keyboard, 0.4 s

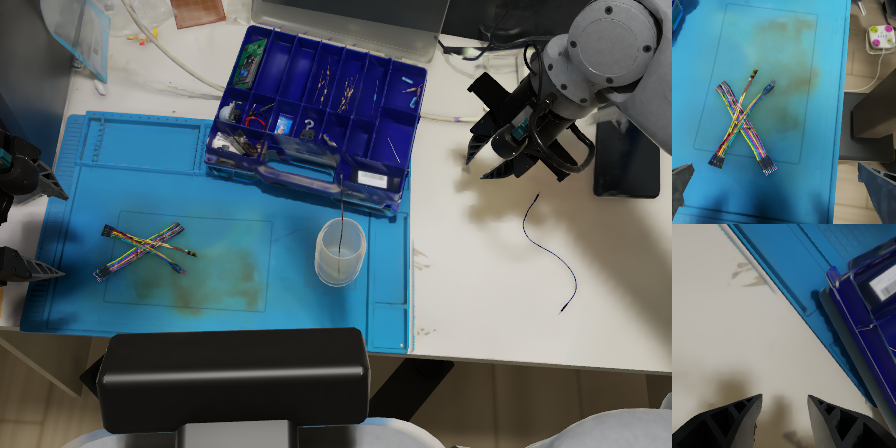R 221 740 408, -32 94 -6, -71 -20 68, 22. L -237 693 287, 45 89 5, 10 0 -99, 83. Camera 846, 6 91 41, 100 -7 0

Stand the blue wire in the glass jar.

R> d73 f43 w12 k5 q7 l7
